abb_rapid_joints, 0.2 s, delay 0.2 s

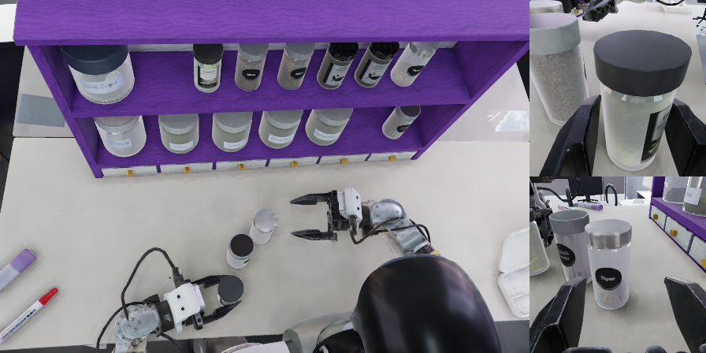R joints -25 -32 32 15 32 -14 58, 259 5 68, 10 98 -15, 100 -10 1, 55. L joints 15 58 -26 12 -47 -48 -65, 139 135 48, 27 -95 -14, -96 -28 1, 40. Camera 13 201 859, 38 -17 -91, -12 -98 13
T_ROB_R: MoveAbsJ [-24.7,-32.3,31.9,15.4,32.0,-14.2,58.3], vmax, fine, tool0;
T_ROB_R: g_MoveTo 54.6;
T_ROB_L: MoveAbsJ [15.4,58.2,-26.0,11.5,-47.0,-47.9,-64.6], vmax, fine, tool0;
T_ROB_L: g_MoveTo 40.3;

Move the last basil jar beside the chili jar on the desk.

T_ROB_R: MoveAbsJ [-24.6,-29.8,33.7,18.1,30.4,-16.5,59.5], vmax, fine, tool0;
T_ROB_R: g_MoveTo 54.8;
T_ROB_L: MoveAbsJ [15.6,58.3,-25.3,12.6,-47.6,-48.5,-64.8], vmax, fine, tool0;
T_ROB_L: g_MoveTo 0.0;
